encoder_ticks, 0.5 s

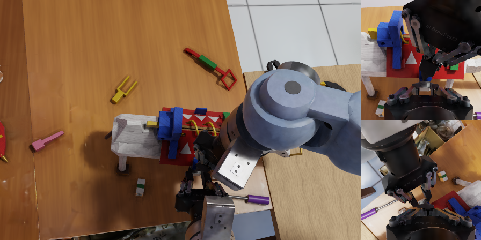R joints 26 73 -70 84 3 -10 -68, 465 63 139, 0 17 -99, 56 82 14, 0. L joints 32 -55 36 -116 -81 21 -72, 469 61 102, 70 -7 -71, -9 -100 1, 22. Camera 294 213 872, 34 -16 -93, -6 -99 14
2341,2877,1254,2999,2087,1935,1280,0,2410,1427,2452,723,1126,2289,1224,22

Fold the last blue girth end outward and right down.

2406,2878,1285,2964,2111,1959,1220,0,2410,1426,2454,723,1128,2288,1225,0
